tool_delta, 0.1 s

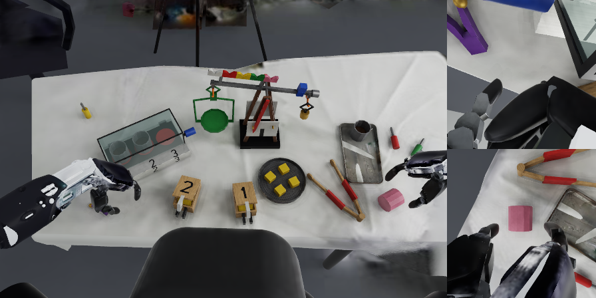R 410 836 343, -29 94 -17, -48 1 88, 67, tips 20 -17 149, 14 66 149, 0 30 93, -13 21 91, -33 33 93. L -227 858 319, 32 87 -39, 77 0 63, 43, tips 19 5 149, 29 67 138, 28 31 78, 40 30 74, 52 32 72. Camera 895, 0 88 48, 100 0 0

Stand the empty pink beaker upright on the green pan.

R499501506500500500507t500500500i500500500 L500500500500500500507t500501500i500500500
